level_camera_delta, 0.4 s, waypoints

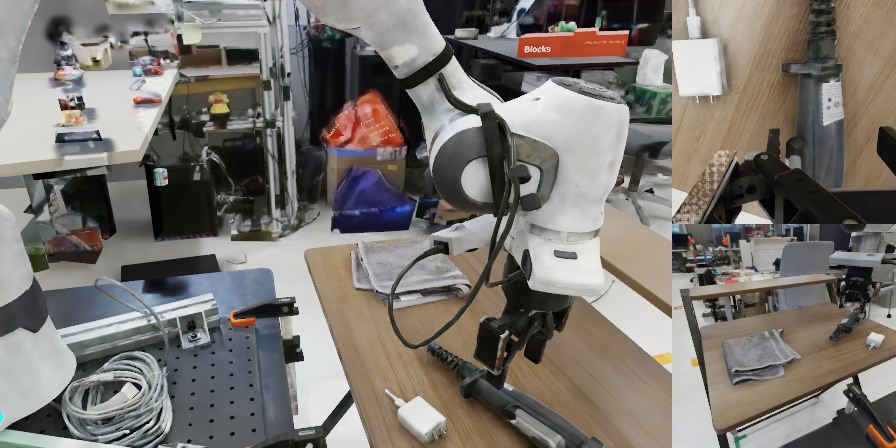R 220 439 483, -4 100 4, 81 1 58, 72. Camera 497, 0 44 90, 100 0 0

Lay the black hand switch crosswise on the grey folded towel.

R499557503501499500499
